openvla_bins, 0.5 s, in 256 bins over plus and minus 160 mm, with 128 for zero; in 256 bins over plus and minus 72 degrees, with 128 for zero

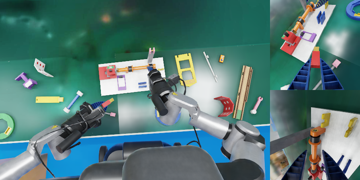R 63 -89 1020, -25 -56 79, 11 79 60, 38. L -150 74 979, 53 -43 73, 56 82 9, 20. Camera 1071, 0 -15 -99

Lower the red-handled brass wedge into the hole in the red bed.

128 128 128 128 128 128 96 110 61 117 115 90 132 0
